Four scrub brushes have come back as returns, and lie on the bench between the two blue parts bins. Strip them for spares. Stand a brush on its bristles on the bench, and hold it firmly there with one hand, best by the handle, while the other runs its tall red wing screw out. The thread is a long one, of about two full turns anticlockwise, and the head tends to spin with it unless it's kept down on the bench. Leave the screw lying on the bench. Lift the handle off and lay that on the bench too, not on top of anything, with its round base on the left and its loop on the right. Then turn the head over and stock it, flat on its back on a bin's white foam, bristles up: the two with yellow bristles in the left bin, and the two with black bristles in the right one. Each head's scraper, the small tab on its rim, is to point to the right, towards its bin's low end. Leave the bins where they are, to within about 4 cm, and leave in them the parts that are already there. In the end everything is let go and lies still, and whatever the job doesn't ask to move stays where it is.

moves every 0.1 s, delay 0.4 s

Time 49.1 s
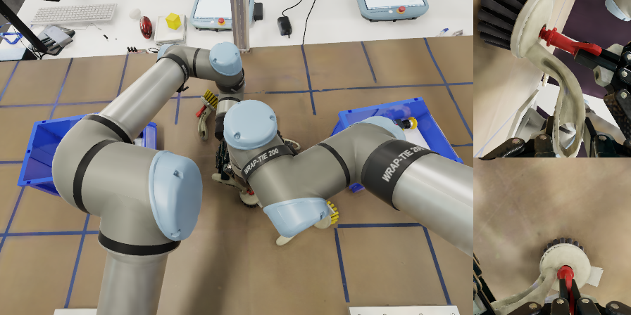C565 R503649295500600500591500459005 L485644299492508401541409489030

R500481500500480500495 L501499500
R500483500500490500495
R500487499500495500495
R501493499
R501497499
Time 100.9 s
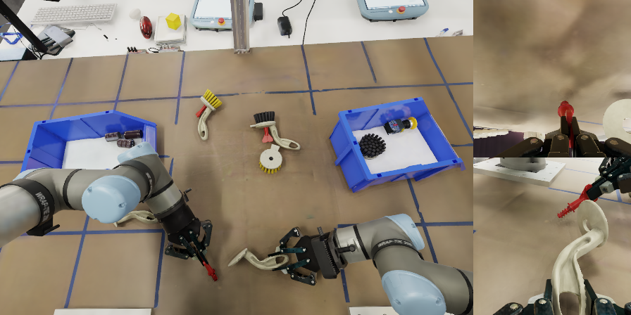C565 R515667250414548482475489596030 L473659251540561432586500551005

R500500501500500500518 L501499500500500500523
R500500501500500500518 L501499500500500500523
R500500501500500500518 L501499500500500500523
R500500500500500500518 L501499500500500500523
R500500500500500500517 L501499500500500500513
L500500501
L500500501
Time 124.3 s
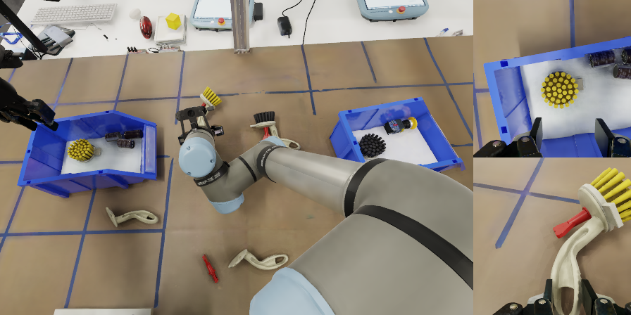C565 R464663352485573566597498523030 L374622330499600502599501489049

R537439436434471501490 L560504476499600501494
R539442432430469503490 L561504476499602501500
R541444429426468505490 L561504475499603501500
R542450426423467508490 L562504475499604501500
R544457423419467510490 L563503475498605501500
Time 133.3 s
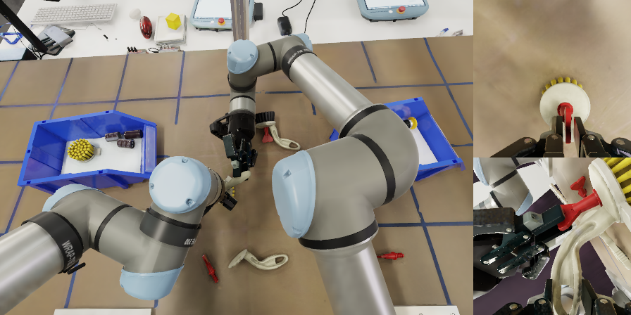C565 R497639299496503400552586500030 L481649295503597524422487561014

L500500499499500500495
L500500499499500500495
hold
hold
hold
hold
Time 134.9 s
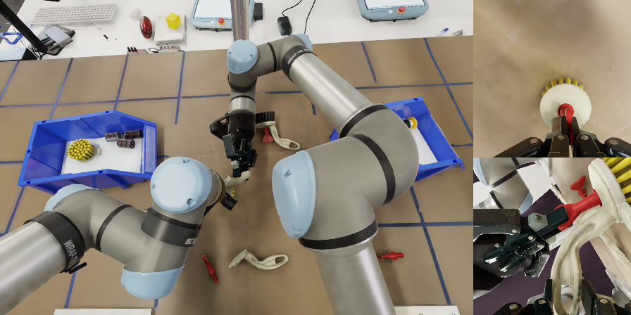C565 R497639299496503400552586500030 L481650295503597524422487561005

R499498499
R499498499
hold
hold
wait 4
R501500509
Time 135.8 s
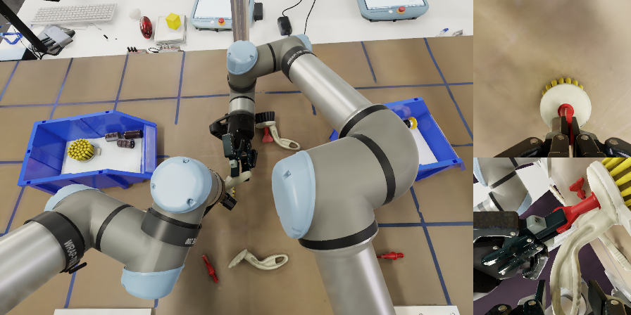C565 R496640299496503400552585501044 L481650295503597524422488561005

R501500517
R505501524503499503500
R509503528505498505500
R519504528513494512500
R527505526520491517500 L501500499
R528505521522490518500 L505497496497496499495
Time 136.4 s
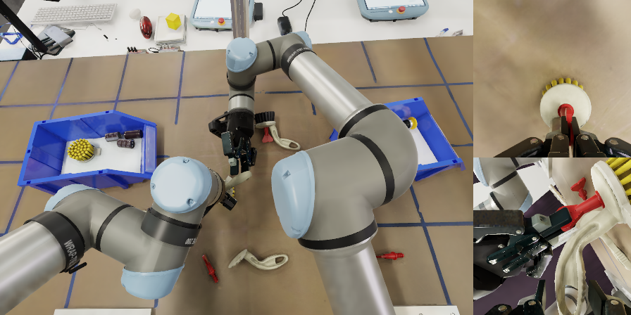C565 R496639300496504400552586501044 L481650295503597524422488561005

R526503517521490517500 L510494493494492499495
R519502512515493512500 L519491487488485498495
R513502508509495507500 L527488483484479498495
R508501505505497504500 L531491481482475499495
R504501503503498502500 L533495479481473500495
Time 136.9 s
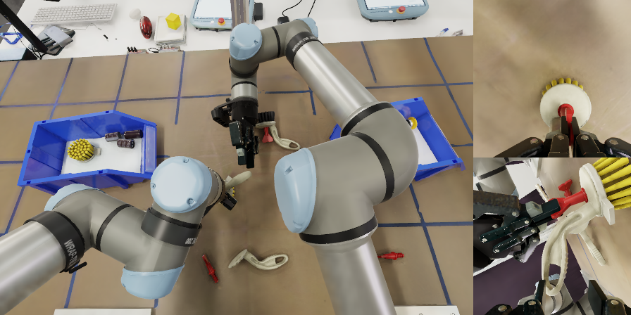C565 R502640307501518402541590516044 L481650295503597523421488560005

R503501502 L527498483484478500495
R502501501 L521500487488483501495
L513500492492490501495
L508499495496494500495
L504499497498497500495
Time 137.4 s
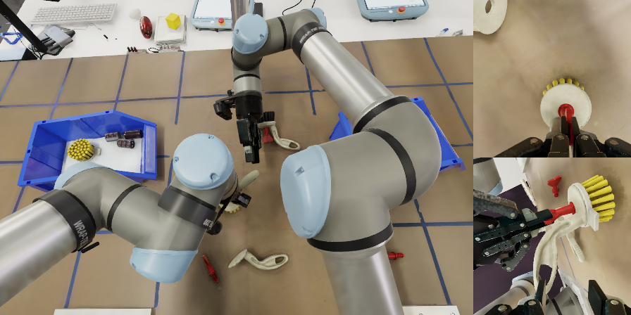C565 R505640310504528404532591528044 L489648290501600508410497544005

L503498499
L502498500
L502498500
L501498500
hold
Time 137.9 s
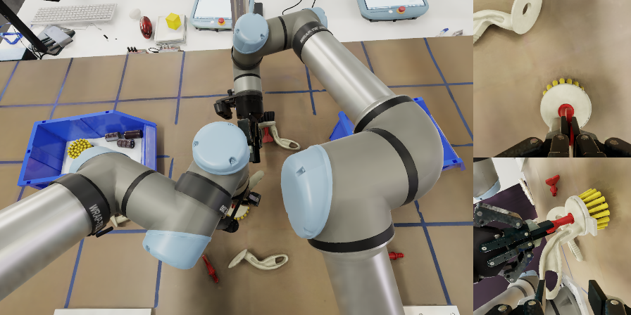C565 R506640310505529404531590529044 L492649287500600500406500533005

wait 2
L500500500
L500501500
R500500495501501500500 L500504500
R500499489 L500507500
R500502476502501499500 L500510500
R501504465 L499512499
R501507461 L499510499
R501509460 L499508499
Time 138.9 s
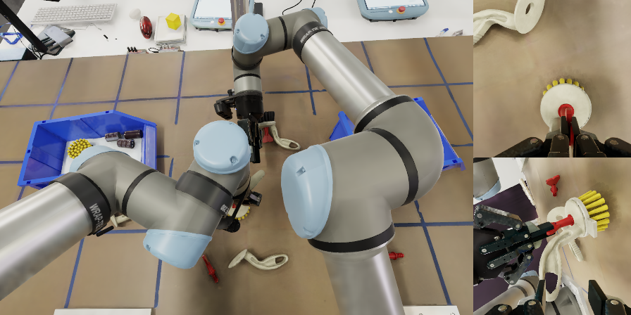C565 R506640309504529404532590529044 L493648287500600500406500533005

R501508466 L499506499
R501507472 L499505499
R501505479 L499504499
R500504485 L499503499
R500502491501500500460 L499503499
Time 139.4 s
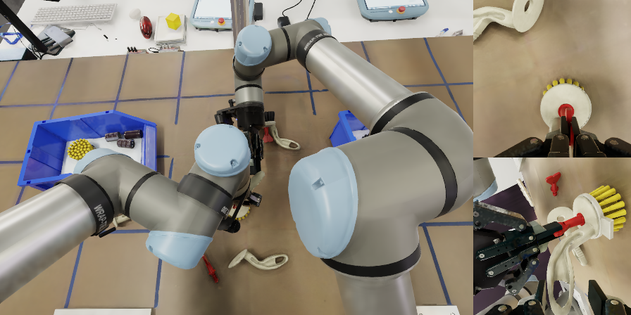C565 R506642300504530405533590529044 L493651287500600500406500533005

R500501495501500500460 L499502500
R500501497500500500460
hold
R500500499500500500467
R500500499500500500470
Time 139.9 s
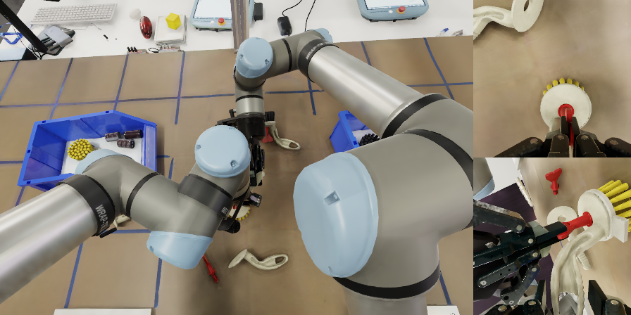C565 R506643295504530405533590530044 L493651287500600500406500533005

R500500499500500500470
R500500499500500500470
hold
hold
hold
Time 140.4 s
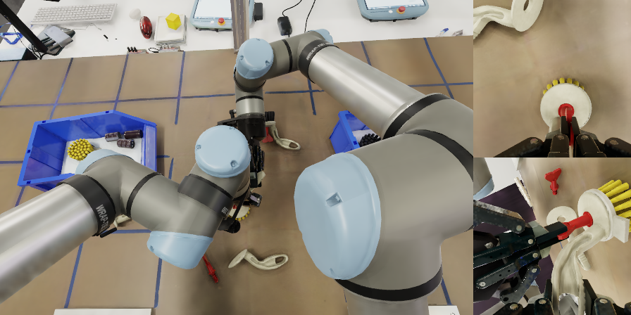C565 R506643294504531405533590530030 L493651287500600500406500533005

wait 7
R499502500
R499503500
R499504500
R499504500
R499504500
R499504500
R499504500
R499504500
R499504500
R499504500
R499504500
R500504500
R499504500
R499504500
R499504500
R499504500
R499504499
R500504499 L499501499499500500514
R500504500 L499501499499500500509
R499504500 L499501499500500500509
R499503500 L499501499500500500509
R499503500
R499503500
R499503500
R499503500 L500498501
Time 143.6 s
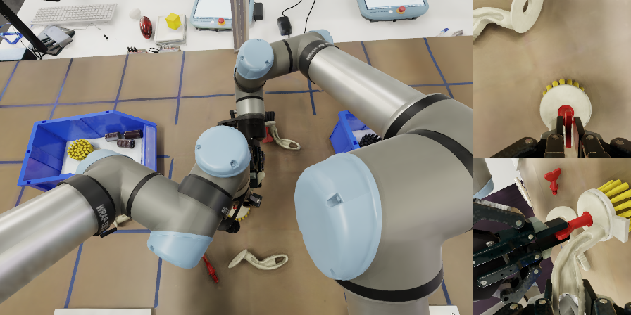C565 R506644294504531405533590530030 L493652287500600500406500533014

R499503500 L500498501
R499503500
R499503500
R499503500
R499503500
R500503500 L500499500
R500503500
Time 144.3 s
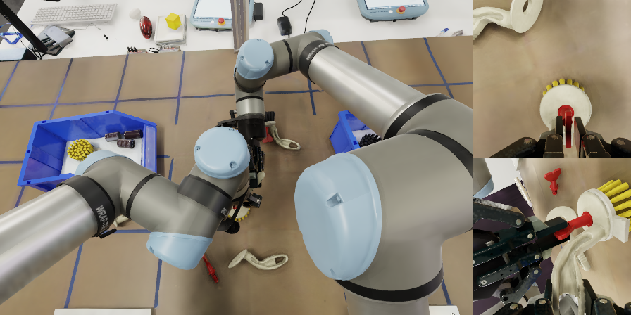C565 R506644294503531405533590530030 L493652287500600500406500533014

R500503500 L500490500
R499503500 L500482500
R499503500 L500482500500501500500
R499503500 L500484500500503500500
R500503500 L500490500500518500500
R500503500 L500494500500532500500
R500503500 L500497500500554500500
R500503500 L500499500500570500500
R499503500 L500500500500583500500
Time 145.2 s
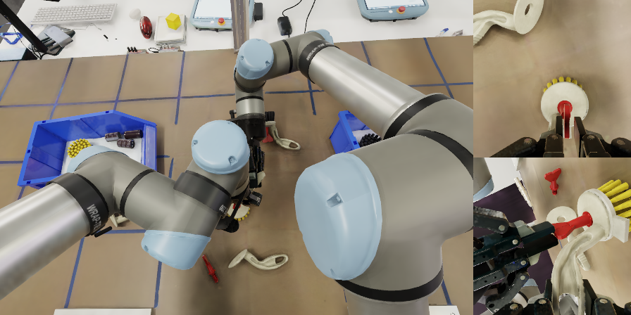C565 R506644294503531405533590530030 L493647287500600500406500534014

R499503500 L501500500500590500500
R499503500 L501500499500594500500
R500503500 L501500499500598500500
R500503500 L501500499500601500500
R500503500 L501500499500604500500
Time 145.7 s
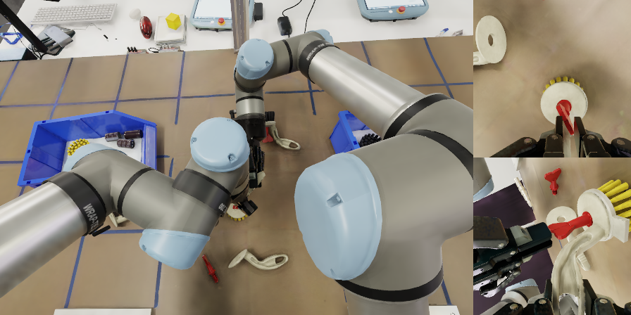C565 R506644294503531405533590530030 L493646287500600500439500579014

R500503500 L500501499500607500500
R500503500 L500501499500610500500
R499503500 L501501499500613500500
R499503500 L501501499500616500500
R500503500 L501501499500614500500
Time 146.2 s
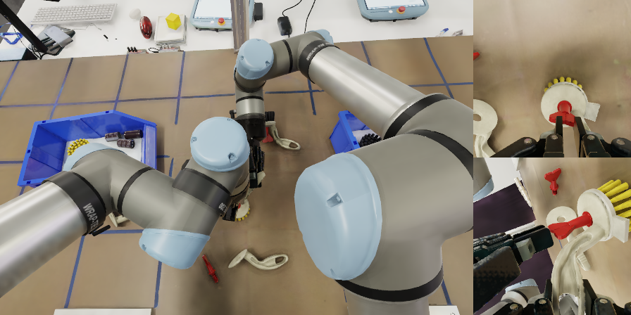C565 R506644294503531405533590530030 L493646287500600500523500597014

R500503500 L501501499500612500500
R500503500 L501501499500595500500
R500503500 L501501499500578500500
R500503500 L500503499500558500500
R499503500 L500505500500538500500
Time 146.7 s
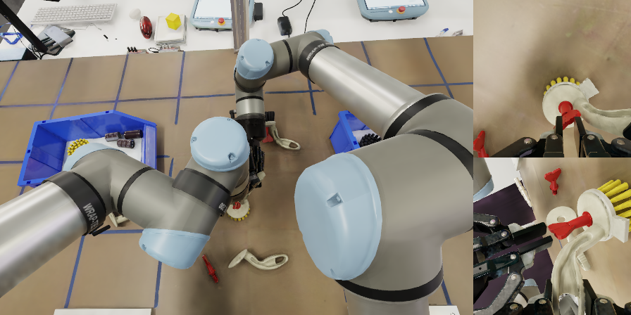C565 R506644294503531405533590530030 L493646287500600500594500534014

R499503500 L500511500500521500500
R500503500 L500518499500510500500
R500503500 L500519499500505500500
R500503500 L500517498
R500503500 L500513498
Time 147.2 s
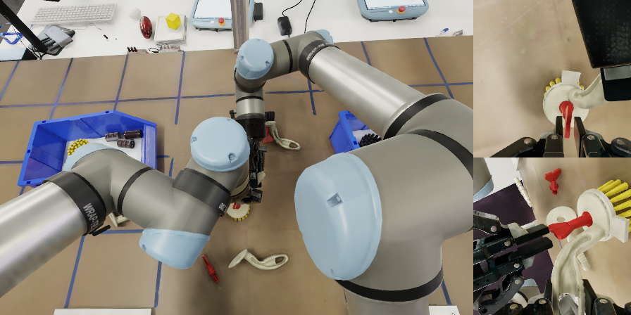C565 R506644294503531405533590530030 L493646287500600500596500473014

R500503500 L500509498
R499503500 L500506499
R500503500 L500504499
R500503500 L500503499
R500503500 L500503499
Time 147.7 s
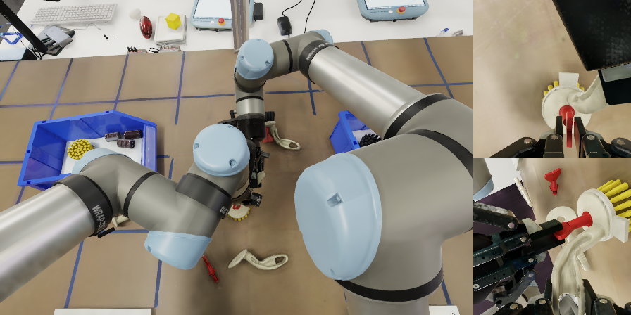C565 R506644294503531405533590530030 L493650288500600500594500467014

R500503500 L500502499
R500503500
R499503500
R500503500
R500503500
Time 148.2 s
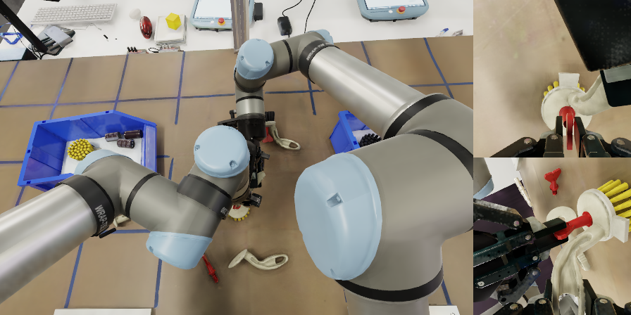C565 R506644294503531405533590530030 L493651287500600500594500467014

R500503500
R500503500
R500503500 L500499499500501500500
R500503500 L500499499500503500500
R500503500 L500499498500504500500
R500503500 L500499498500505500500
R500503500 L500499498500504500486
R500503500 L500500499500503500486
R500503500 L500500499500502500486
R500503500
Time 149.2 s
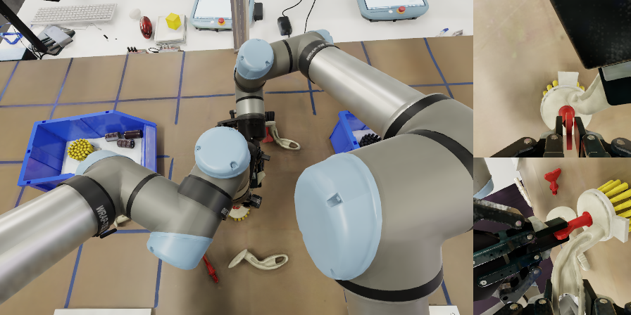C565 R506644294503531405533590530030 L493652287500600500594500465014

R500503500 L500500500500500500494
R500503500 L500500500500500500494
R500503500 L500500500500500500494
R500503500
R500503500
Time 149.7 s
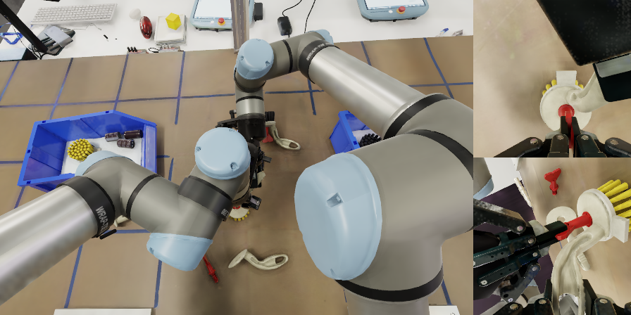C565 R506644294503531405533590530030 L493652287500600500592500462005

R500503500
R500503500
R500503500
R500503500
R500503500 L500499500500495500494
R500503500 L500499500500491500494
R500503500 L500499500500471500495
R500503500 L500499500500453500495
R500503500 L500499500500433500495
R500503500 L500499500500418500495
R500503500 L500499500500409500495
R500503500 L500499501500403500495
R500503500 L500498501500399500495
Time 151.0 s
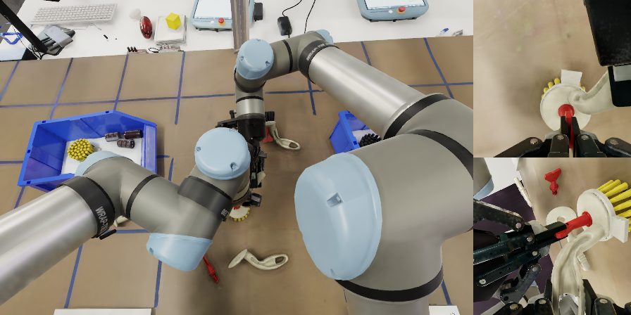C565 R506644294503531405533590530030 L493652286500600500598500482005

R500503500 L500498501500395500495
R500503500 L500498501500391500495
R500503500 L500498501500387500495
R500503500 L500498501500384500495
R500503500 L500498501500380500495
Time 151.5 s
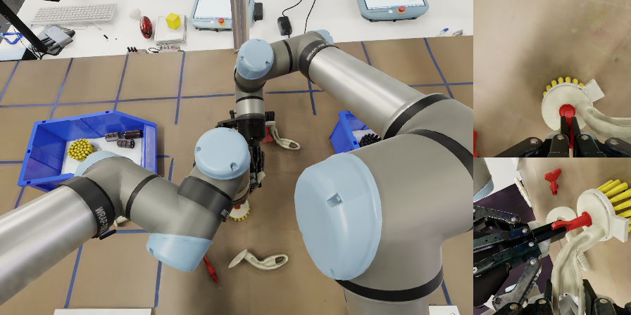C565 R506644294503531405533590530030 L493652286500600500578500562005

R500503500 L500498501500376500495
R500503500 L500498501500372500495
R500503500 L500498501500368500495
R500503500 L500498501500364500495
R500503500 L500498501500360500495
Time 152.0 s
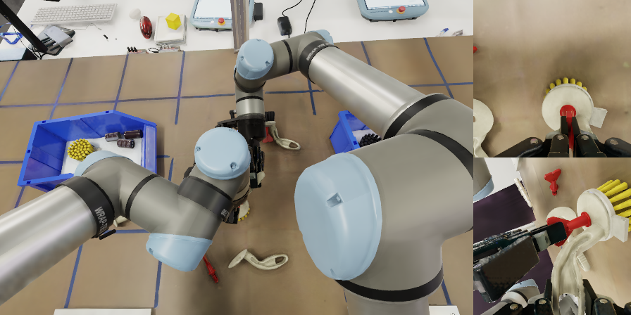C565 R506644294503531405533590530030 L493651286500600500501500600005

R500503500 L500498501500356500495
R500503500 L500498501500352500495
R500503500 L500498501500348500495
R500503500 L500498501500344500495
R500503500 L500498501500340500495
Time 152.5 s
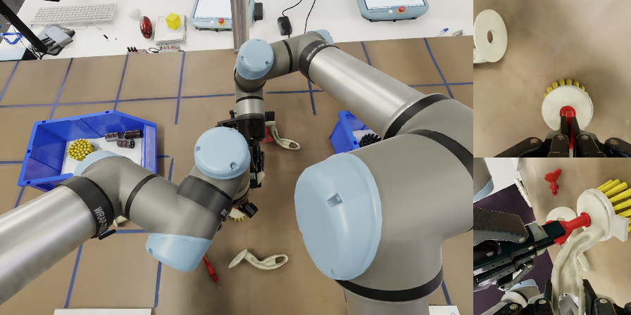C565 R506644294503531405533590530030 L493651286500600500423500563005

R500503500 L500498501500336500495
R500503500 L500497501500332500495
R500503500 L500497501500328500495
R500503500 L500497501500325500495
R500503500 L500497501500321500495
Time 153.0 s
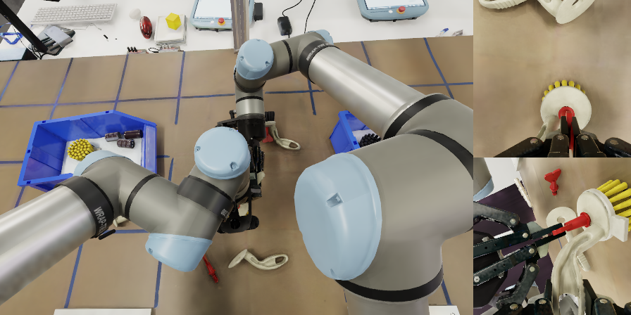C565 R506644294503531405533590530030 L493651286500600500402500479005

R500503500 L500497502500317500495
R500503500 L500497502500313500495
R500503500 L500497502500309500495
R500503500 L500497502500305500495
R500503500 L500498501500301500495
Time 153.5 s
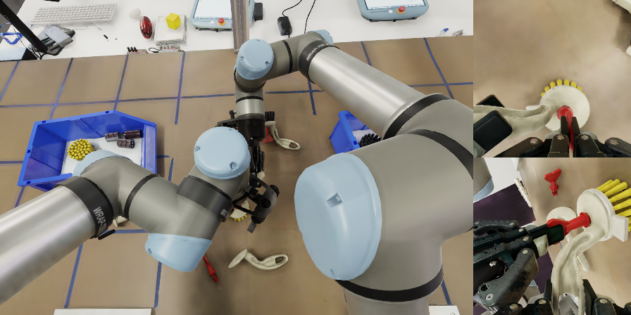C565 R506644294503531405533590530030 L493651286500600500455500411005

R501503500 L500498501500297500495
R501503500 L500498501500293500495
R501503500 L500498501500294500495
R501503500 L500498501500294500495
R501503500 L500498501500310500495
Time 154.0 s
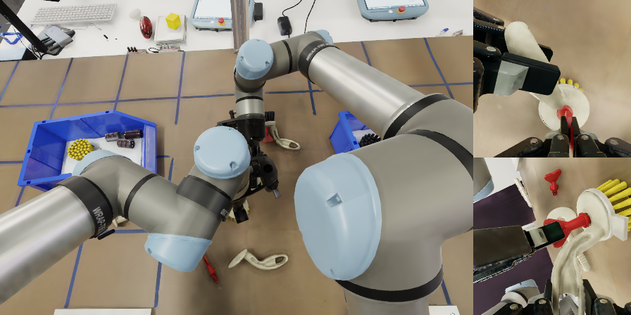C565 R506644294503531405533590530030 L493650286500600500541500409005

R501503500 L500498501500326500495
R500503500 L500498501500347500495
R500502501 L500498501500367500495
R500502501 L500498501500388500495
R500502501 L500498501500408500495
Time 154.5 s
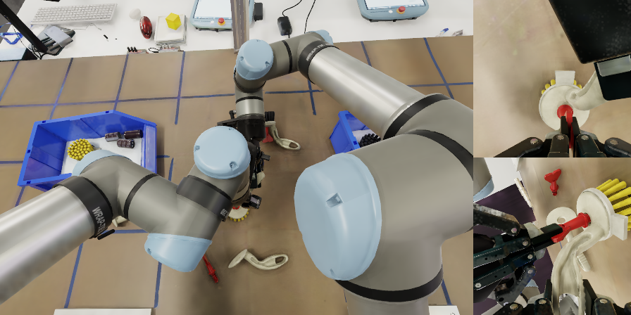C565 R506644294503530405533590530030 L493650286500600500597500475005

R501502501 L500498501500429500495
R501503500 L500498501500449500495
R501503500 L500498501500469500495
R501502500 L500499501500483500495
R501502500 L500499502500492500495
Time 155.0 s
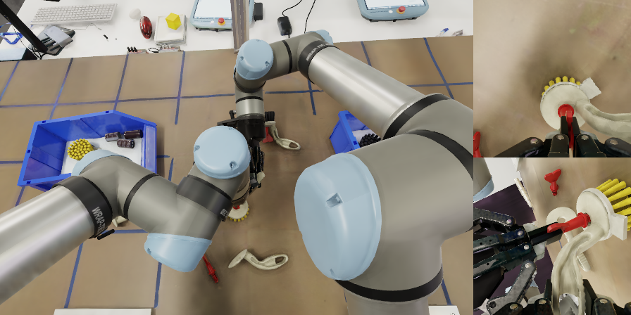C565 R506644294503530405533590530030 L493650286500600500580500559005

R500502500 L500499502500496500495
R500502500 L501499502
R500502500 L501499502
R500502500 L501499502
R500502500 L501499502
